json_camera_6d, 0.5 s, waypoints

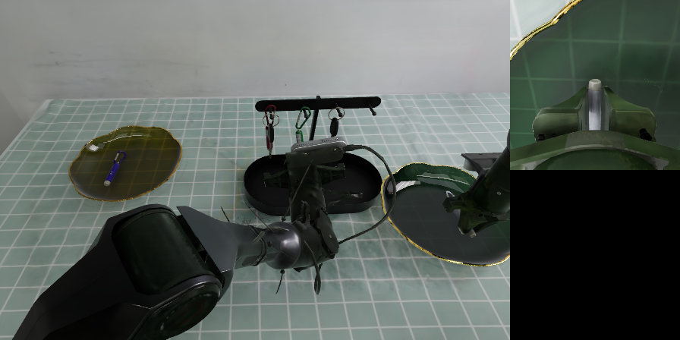R 408 106 599, 2 70 72, -100 4 -1, 13. L 92 -37 621, 5 -66 75, -98 12 17, 13. Camera 527, -1 -70 -71
{"right": {"position": [0.408, 0.106, 0.599], "rotation": [0.035, 0.718, -0.695, -0.999, 0.036, -0.013], "gripper": 0.013}, "left": {"position": [0.092, -0.037, 0.621], "rotation": [0.203, 0.742, 0.639, -0.978, 0.123, 0.168], "gripper": 0.013}}

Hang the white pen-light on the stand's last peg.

{"right": {"position": [0.404, 0.091, 0.581], "rotation": [0.030, 0.784, -0.620, -0.999, 0.039, 0.001], "gripper": 0.000}, "left": {"position": [0.091, -0.037, 0.621], "rotation": [0.203, 0.740, 0.641, -0.978, 0.121, 0.169], "gripper": 0.026}}
